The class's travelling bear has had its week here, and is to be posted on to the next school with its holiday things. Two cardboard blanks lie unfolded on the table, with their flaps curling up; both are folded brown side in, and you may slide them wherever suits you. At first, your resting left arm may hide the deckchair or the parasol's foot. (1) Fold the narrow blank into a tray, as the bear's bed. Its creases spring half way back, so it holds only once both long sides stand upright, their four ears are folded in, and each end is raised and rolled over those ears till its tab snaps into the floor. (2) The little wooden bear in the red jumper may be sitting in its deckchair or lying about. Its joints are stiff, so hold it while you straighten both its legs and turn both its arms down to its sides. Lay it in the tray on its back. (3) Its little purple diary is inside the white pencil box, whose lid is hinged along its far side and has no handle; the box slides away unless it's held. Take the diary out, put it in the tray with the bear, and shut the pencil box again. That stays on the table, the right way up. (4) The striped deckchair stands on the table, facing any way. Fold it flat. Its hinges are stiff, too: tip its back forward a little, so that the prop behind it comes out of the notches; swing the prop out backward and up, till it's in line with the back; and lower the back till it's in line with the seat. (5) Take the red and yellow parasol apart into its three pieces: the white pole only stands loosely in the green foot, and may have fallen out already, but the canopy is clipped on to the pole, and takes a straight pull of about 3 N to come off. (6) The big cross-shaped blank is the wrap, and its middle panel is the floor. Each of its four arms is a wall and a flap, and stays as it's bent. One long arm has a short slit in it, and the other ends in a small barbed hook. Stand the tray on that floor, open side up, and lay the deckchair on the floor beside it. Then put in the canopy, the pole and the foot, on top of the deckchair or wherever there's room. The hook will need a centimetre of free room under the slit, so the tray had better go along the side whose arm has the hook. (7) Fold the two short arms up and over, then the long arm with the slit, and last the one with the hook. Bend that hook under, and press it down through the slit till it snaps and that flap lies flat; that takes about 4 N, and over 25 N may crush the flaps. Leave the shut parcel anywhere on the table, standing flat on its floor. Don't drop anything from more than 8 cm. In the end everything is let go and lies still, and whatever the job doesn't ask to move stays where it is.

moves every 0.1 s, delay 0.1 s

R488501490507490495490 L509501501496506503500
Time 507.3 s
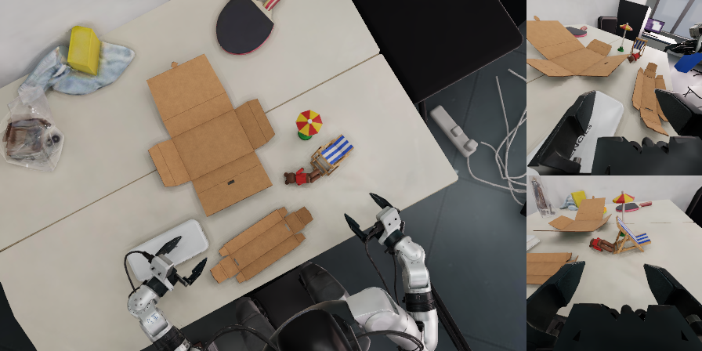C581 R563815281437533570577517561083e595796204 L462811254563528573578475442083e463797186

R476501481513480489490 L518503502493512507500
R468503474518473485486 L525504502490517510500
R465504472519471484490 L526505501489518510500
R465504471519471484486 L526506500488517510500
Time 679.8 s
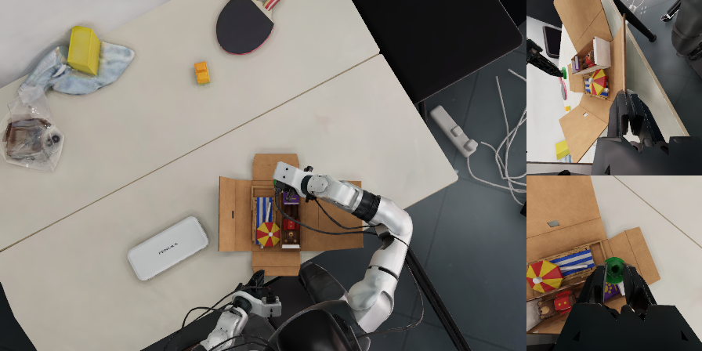C581 R510820293439578514527504596021e575780267 L505829239543564564500570429003e456780180

R475505487504481503490
R489498499504492502490
R495492505504498503490
R495489506503500503490
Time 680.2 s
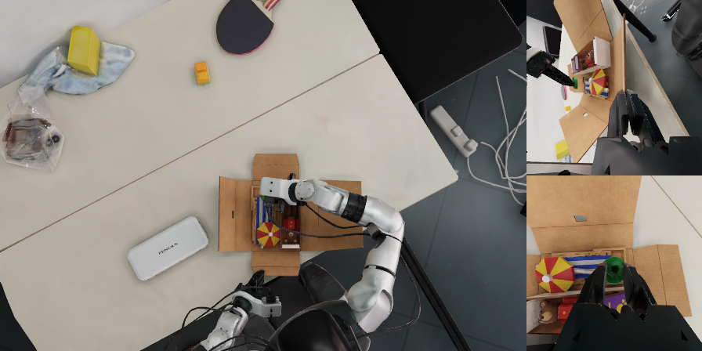C581 R505824288437578504511504599021e572782268 L505829239543564564500570429003e456780180

R494488506503500504490
R495489505503500503490
R496490505503500503490
R497492504502500502490
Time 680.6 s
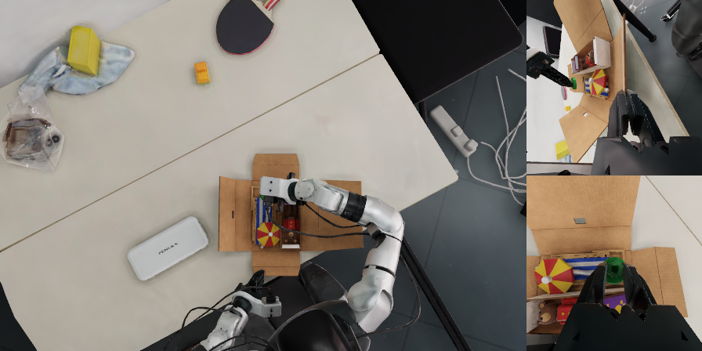C581 R504823289436577505510502599021e572781268 L505829239543564564500570429003e456780180

R498495502
R500498501
hold
hold
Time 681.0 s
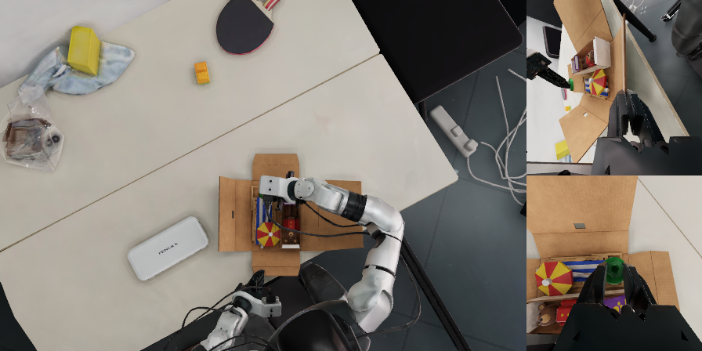C581 R504821289435576506510501599021e571781268 L505829239543564564500570429003e456780180

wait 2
R500507500
R499512499
R499516499
R499517498
R499513499
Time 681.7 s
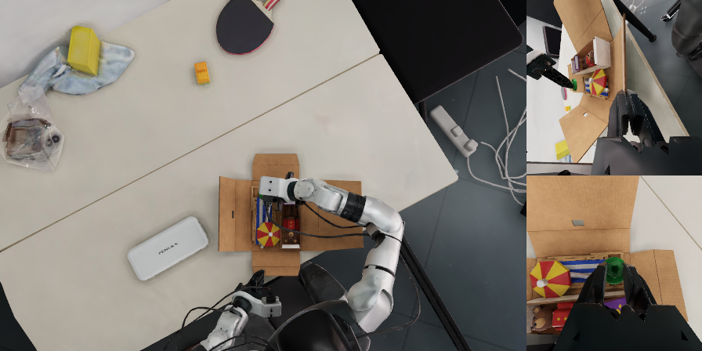C581 R504825289435576506510502599021e571783268 L505829239543564564500570429003e456780180

R499511499
R500511498
R500510498
R500510498
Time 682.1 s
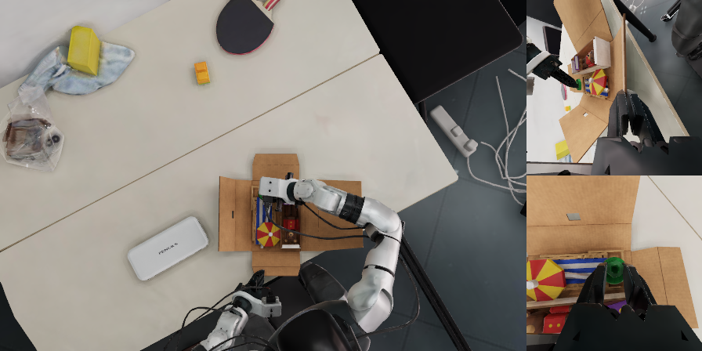C581 R504828289435576506511501599021e571784267 L505829239543564564500570429003e456780180

R499511498
R500510498
R500507498
R500505498
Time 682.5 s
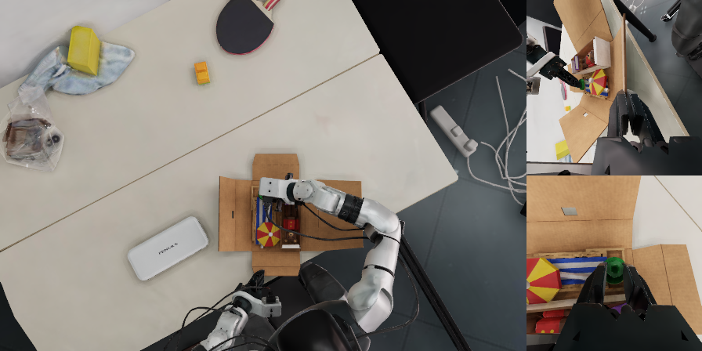C581 R503830290435576506511501599021e571785267 L505829239543564564500570429003e456780180

R500504498
R500504497
R500503497
R500503497
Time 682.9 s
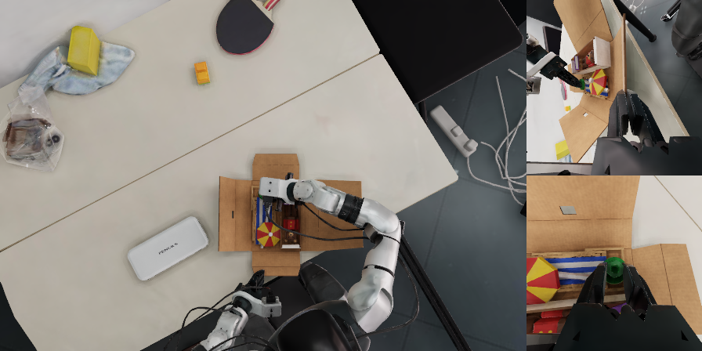C581 R504830290435576507511501599021e571785267 L505829239543564564500570429003e456780180

R500502498
R500502499
hold
hold
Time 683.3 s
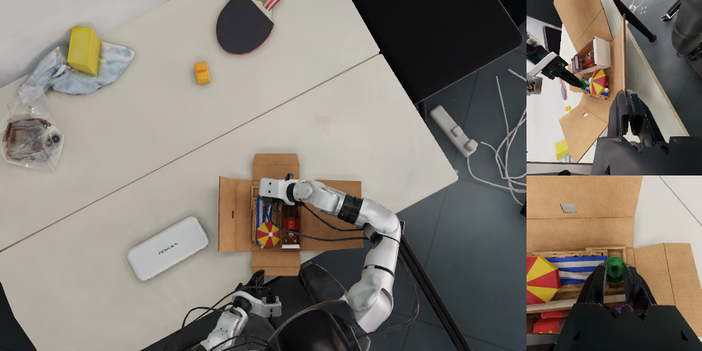C581 R504831289435576506510501599021e571785267 L505829239543564564500570429003e456780180

R500500500500500500516
R500500500500500500516
R500500500500500500511
hold
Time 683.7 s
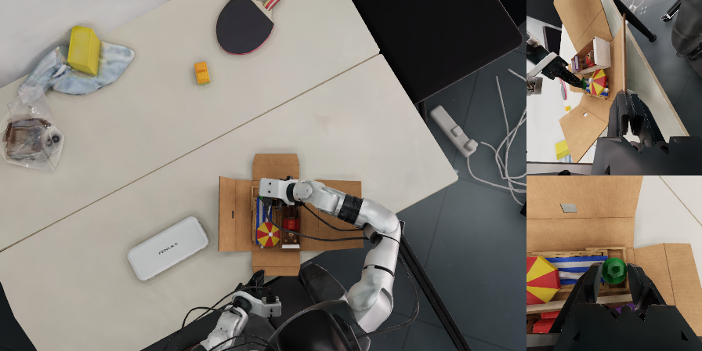C581 R503831289435576506510501599035e571785267 L505829239543564564500570429003e456780180

hold
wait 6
R501491499
R503482499
R503475500
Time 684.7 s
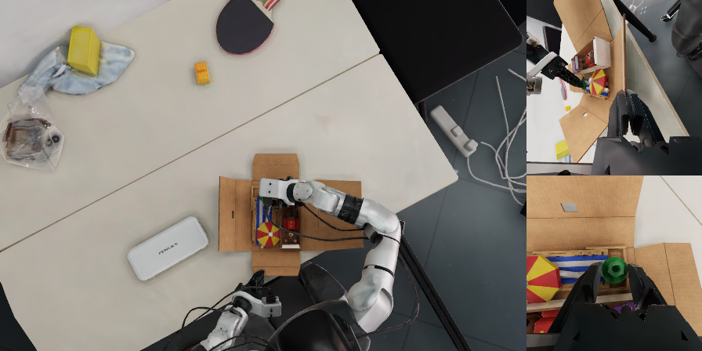C581 R504830289436576506510501599035e571785267 L505829239543564564500570429003e456780180

R502472501
R507471514499498499500
R513469527499497496500
R520481537500497494506
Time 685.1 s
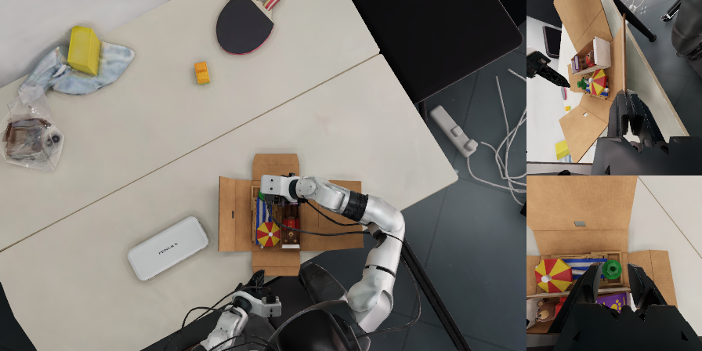C581 R505818293436577504507501600035e571779269 L505829239543564564500570429003e456780180

R523496535500497493506
R521503531500498494500
R514501521500499497500
R510503516500499498500
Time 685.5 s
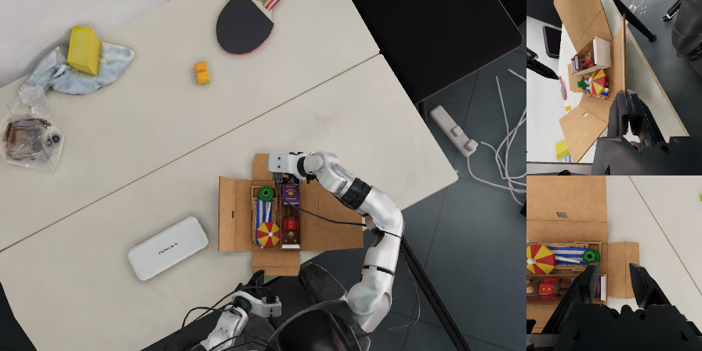C581 R512817303441581501504502600041e569774271 L505829239543564564500570429003e456780180

R509503515500498498500
R509503515
R509503513501499498500
R507502511
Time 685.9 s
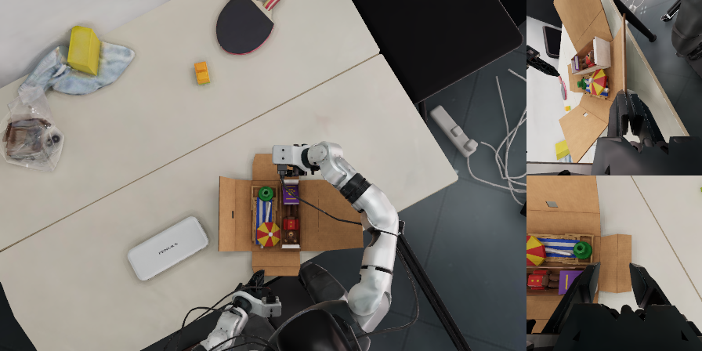C581 R514818307442581500502502600041e566774271 L505829239543564564500570429003e456780180

R505501510501499498500
R505500509
R506501509
R506501509
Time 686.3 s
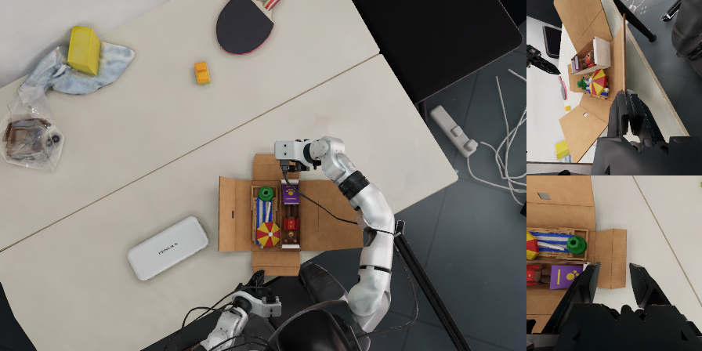C581 R516819310443582499501502600041e564774271 L505829239543564564500570429003e456780180

R504500507501500499500
R502499504
R501498502
R500498502
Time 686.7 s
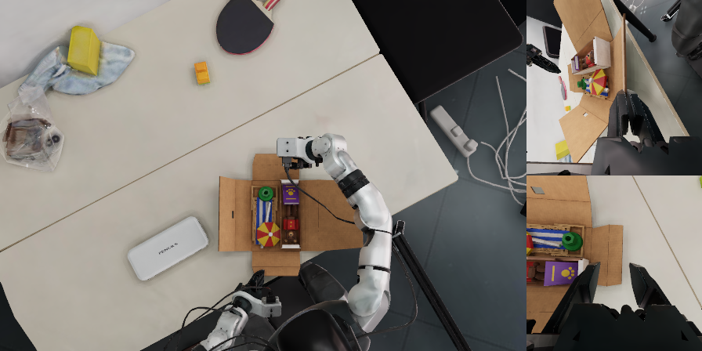C581 R517820312444583499501501600041e563774272 L505829239543564564500570429003e456780180

R500498501
R500498502
hold
R501499502
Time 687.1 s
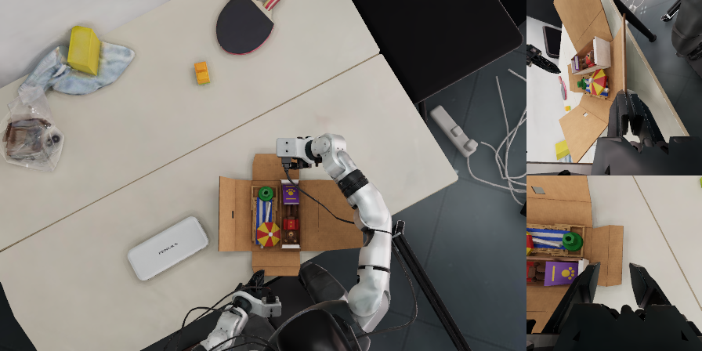C581 R517819312444583499501501600041e563774272 L505829239543564564500570429003e456780180

hold
hold
R500507499
R500515499
R500521498
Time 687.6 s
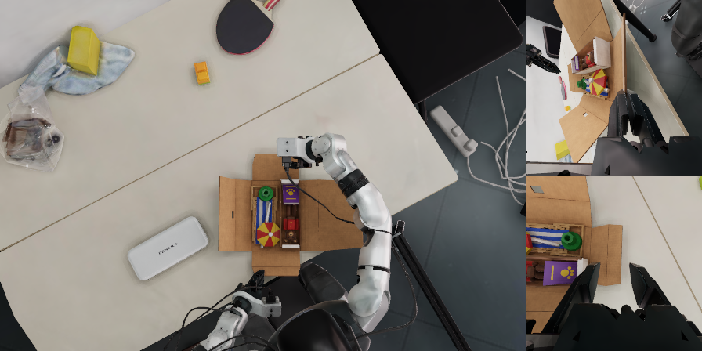C581 R517820312444583500501501600041e562774272 L505829239543564564500570429003e456780180

R500522498500499500500
R500520499
R500518499
R502518499
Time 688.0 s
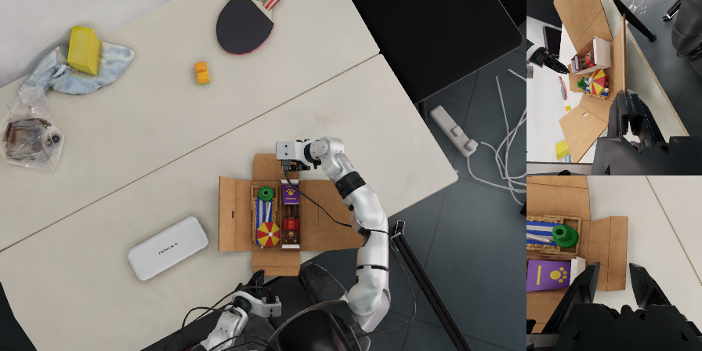C581 R517828311444583499500501600041e561778271 L505829239543564564500570429003e455780180

R502518499
R501512495 L500495504488500500498
R502506491 L500490507475500500498
R502494487 L500488509468500499498
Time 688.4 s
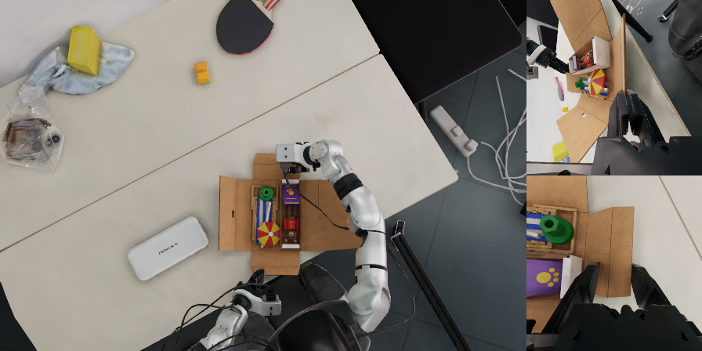C581 R517832311444583500500500600041e561780270 L505828240543570558499564423003e455779183

R499487483 L500488510468499498498
R497482479497499501500 L499490512468498499498
R495481476497499501500 L498490514468497499498
R496483473497499501500 L498492515468497499498
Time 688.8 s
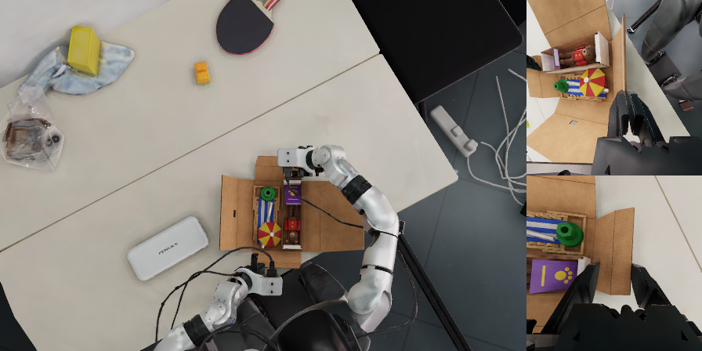C581 R518826307445584502501498600041e568777270 L505824243543586526498530405003e455778198

R496486471497499501500 L497493516468497499498
R496490473497499501495 L497494518469497499498
R497492476498499501495 L497495518469497500498
R498494480498500501490 L497498519464497500498
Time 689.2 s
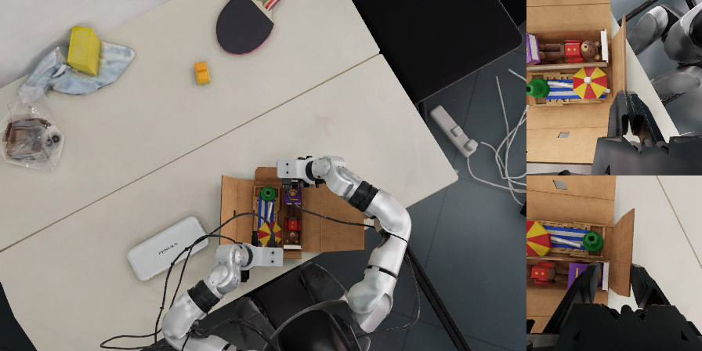C581 R518822299445584500500500600039e574774269 L505822248543590491498491400003e461776215

R498495481499500501492 L497499520459497500498
R498497482 L496500515473497500498
R499498481 L495500508489497500498
R499499482 L495500504499497500498
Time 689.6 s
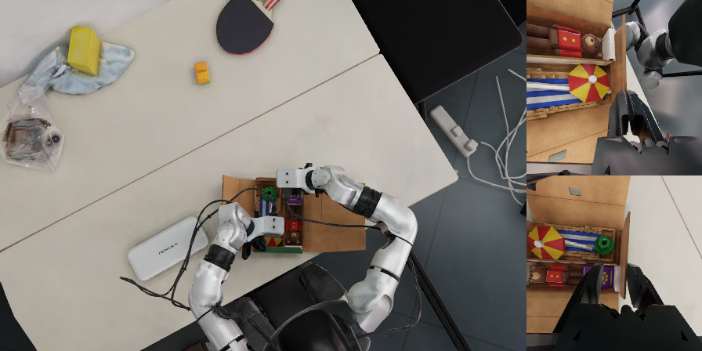C581 R518820294445584502501498600030e577774268 L506821252543579456498452412003e474774229

R499501482497499501500 L497499506502497501498
R498505485496499501500e503509497 L497499506502498501498e501488503
R498509488496499501500e502511498 L497499505502498501498e501486503
R499511493 L497500505502497501498
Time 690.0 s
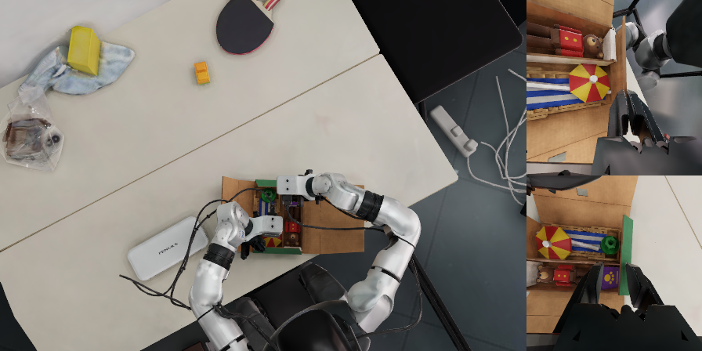C581 R517821290444583501501499600030e579774267 L505821252543578455498451413003e474773230

R500512496 L499499504
R501512497 L499499504
R502511498 L499499503
R503509498 L499499502
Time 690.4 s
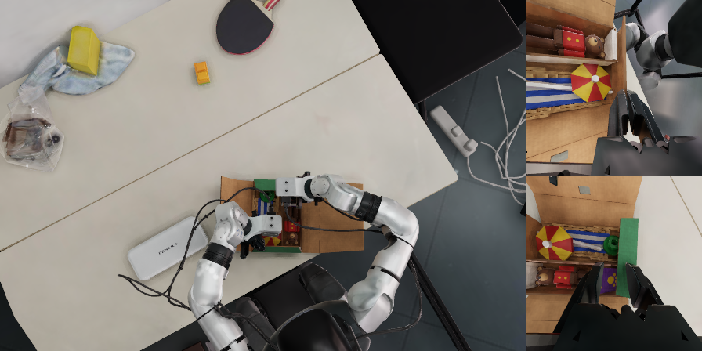C581 R516823289443582500500500600030e579776267 L505821253544578456499452412003e474771230

R504508498 Le502493502
R504507498 Le502494502
R504507497
R504506497
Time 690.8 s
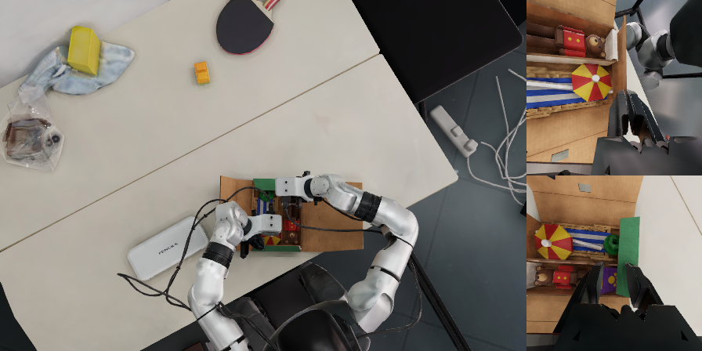C581 R516823289443582500500500600030e579777267 L505821253544579457500453412003e474769231

R504506497
R503505497
R502503499
hold
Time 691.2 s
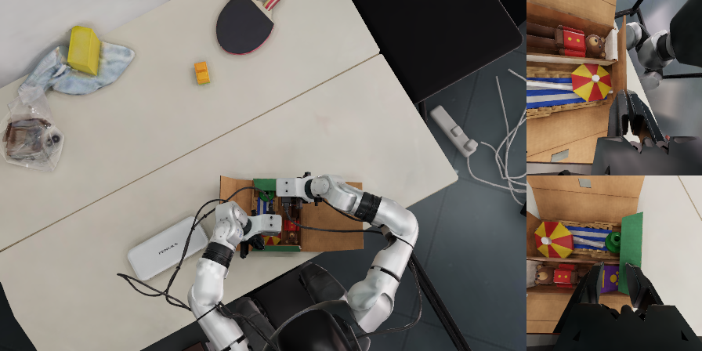C581 R517825289444583499500501600030e579777267 L505821253544579457500452412003e474769230

hold
hold
hold
hold
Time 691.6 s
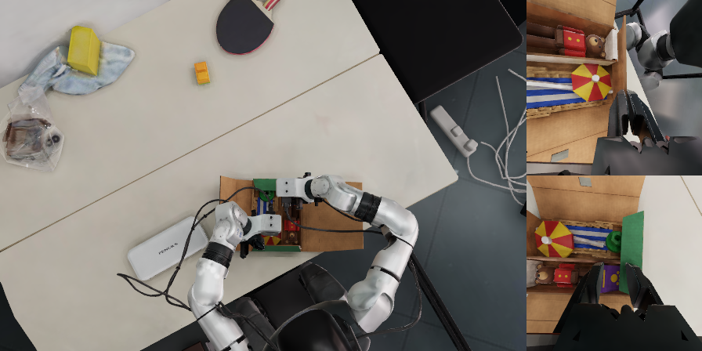C581 R517825288444583499500502600030e579777267 L505821253544579457500452412003e473769230

hold
L503500501508500500514
L506500501516499500514
L509497505523501499528
L514494507525504498520
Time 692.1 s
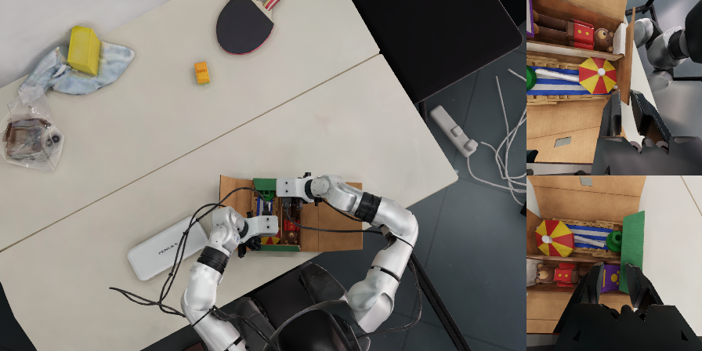C581 R517825288444583499500502600030e579777267 L503822255543585471507465407019e470767228

L513493510522505498510
L511494510519505498500
L509497510516504498500
L508499511515503498500
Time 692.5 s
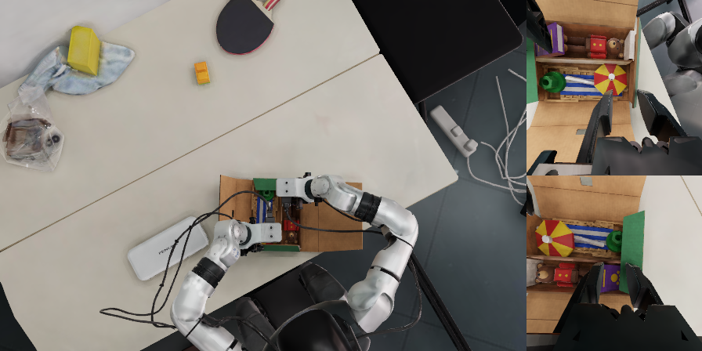C581 R517825288444583499500502600030e579777267 L504821258542590491505488401034e465765223

L508502510514503498500
L507505507513503498500
L507505503510503498500
L507504501507503499500
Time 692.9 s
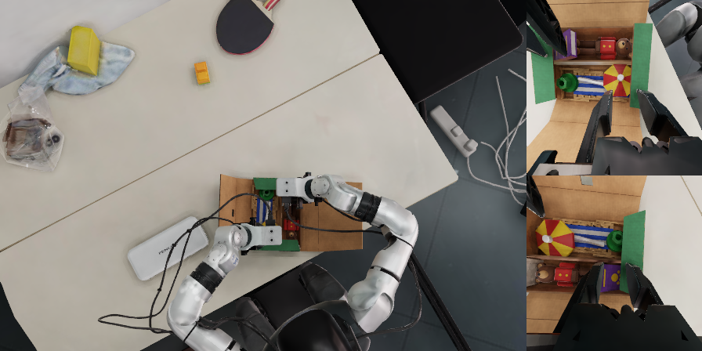C581 R517825289444583499500502600030e579777267 L504822261542590505505503400034e463766221

L507503499505503499500
L506504497503503498500
L506504496502503498500
L506503496500503498500
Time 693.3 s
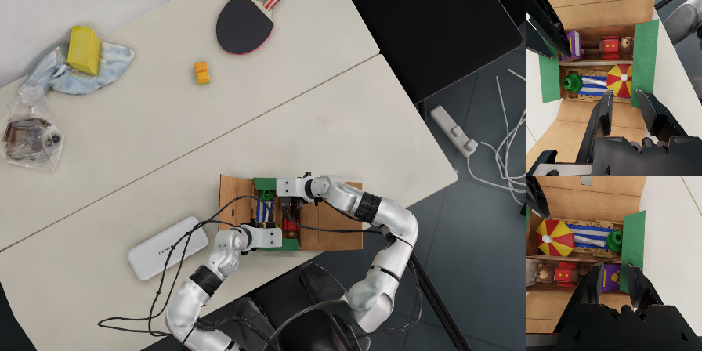C581 R517825289444583499500502600030e579777267 L504823262542590511504510401034e462767220

L506502496
L506502496
L506502496
L506502496
L506501496
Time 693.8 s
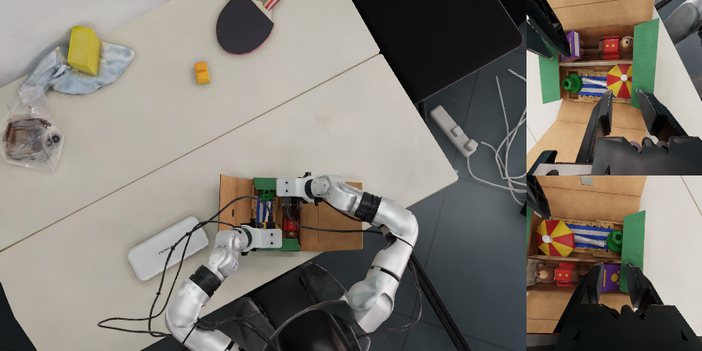C581 R517825289444583499500502600030e579777267 L505823262543590511504510401034e462768220

L505500497
L504500498
L503500499
hold
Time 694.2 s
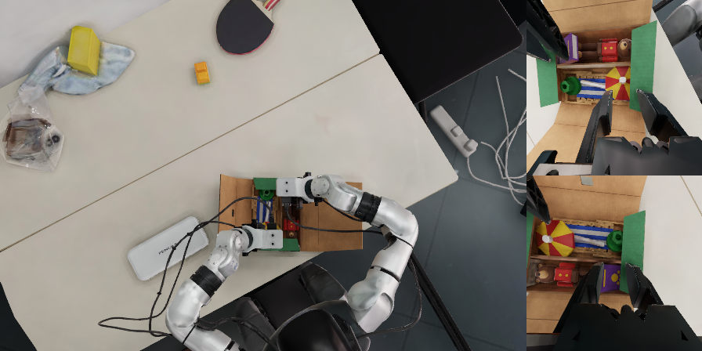C581 R517825289444583499500502600030e579777267 L506824262544589510503510400034e462768220

hold
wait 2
R500487500
R500475500
R517465499501499504495
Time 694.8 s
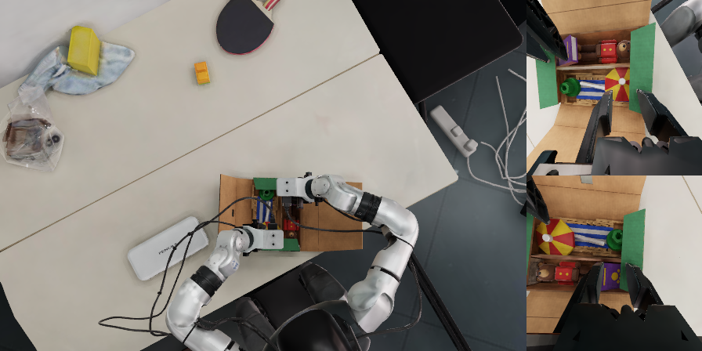C581 R518824288445584499500502600030e580776266 L506824261544589509502509400034e463768220

R534462500501499508495
R538467498501499509492
R527470495502497511494
R524474495502497511500
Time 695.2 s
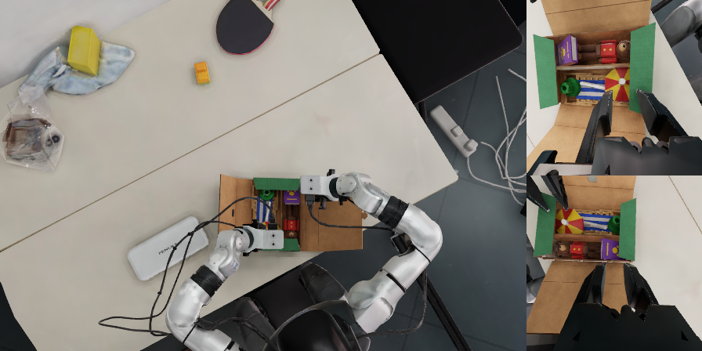C581 R534814288442582499503503600021e590765259 L506824261544589509502509400034e463768220

R525476496502497511494
R526477496503497511494
R527479497503498511500
R529483495502499511494
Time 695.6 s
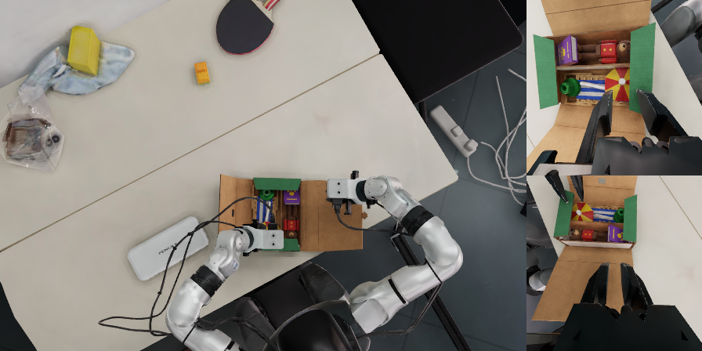C581 R545810286437578498501503600016e594754252 L506824261544589509502509400034e463768220

R532487495502500510494
R535490495502501508500
R538495493501501507500
R539498492501501506500
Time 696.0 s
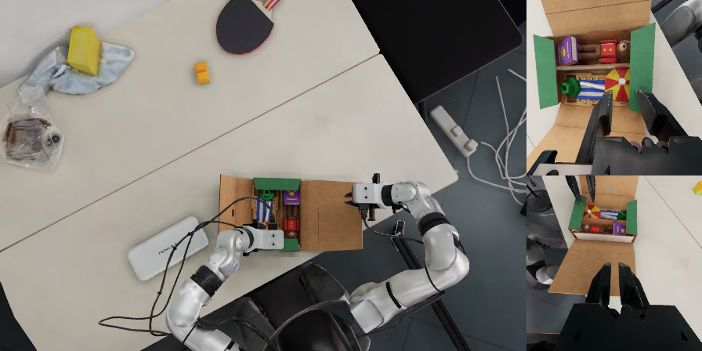C581 R556806283429570498499502600010e593747248 L506824261544589509502509400034e463768220

R537500492501501505500
R528500495501501503500
R522505494501502502490
R517508493501502502490
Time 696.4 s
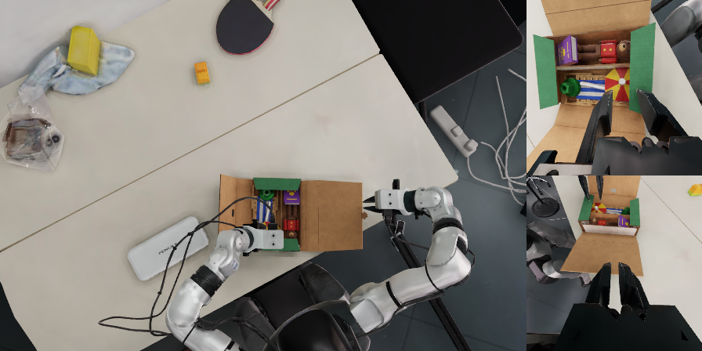C581 R567806279424565498499502600001e594749248 L506824261544589509502509400034e463768220

R515509493
R513507495501501501500
R511506496
R510506496
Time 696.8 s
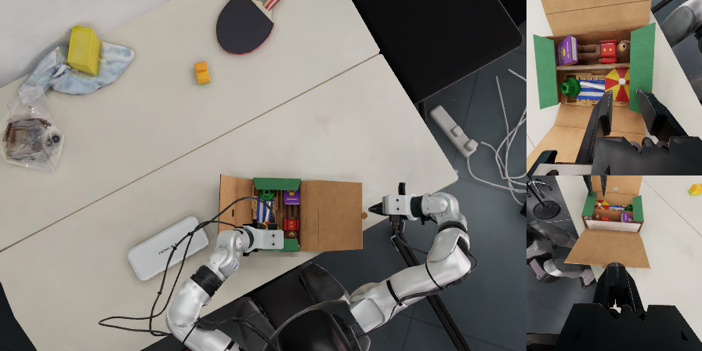C581 R570809277422563498499502600000e595751249 L506824261544589509502509400034e463768220

R510506496501501500500
R510506497
R510505497
R509503498
